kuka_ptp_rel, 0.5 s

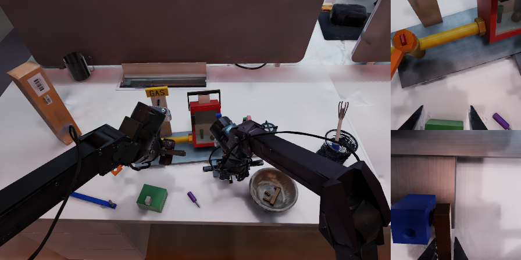R joints 32 122 97 -55 3 23, 377 -56 24, 15 6 -99, 17 -98 -3, 10. L joints -31 88 77 -44 -14 -18, 368 138 170, 57 -7 -82, -13 -99 0, 29. Camera 0 1 707, 63 7 -77, 6 -100 -4

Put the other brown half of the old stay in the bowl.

R: PTP_REL {A1 -2.32, A2 -2.16, A3 -3.02, A4 0.81, A5 -0.17, A6 -2.39}
R: GRIP(0.0)
L: GRIP(30.0)
